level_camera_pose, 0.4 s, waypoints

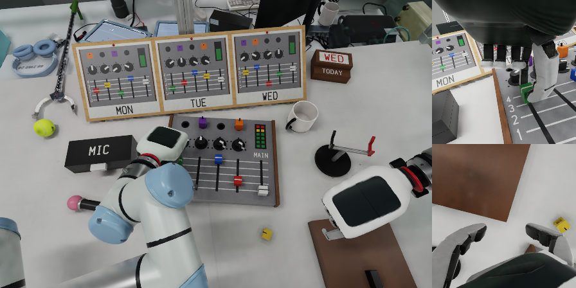R 307 629 89, 0 100 0, -93 0 -37, 51, tips 30 98 208, 31 162 208, 11 102 144, -14 105 142, -31 108 141. L -126 706 303, 0 100 3, 7 -3 100, 24, tips -29 99 211, -31 138 211, -14 98 148, 10 103 143, 26 109 141. Camera 779, 0 89 46, 100 0 0
R577657272500600500407500463051t500500500i500500500m500500500r500500500l500500500 L468676326500600503507497600024t500500500i500500500m500500500r500500500l500500500

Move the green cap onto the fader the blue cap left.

R577657272500600500407500463053i500499500 L468678325500600503507497600010
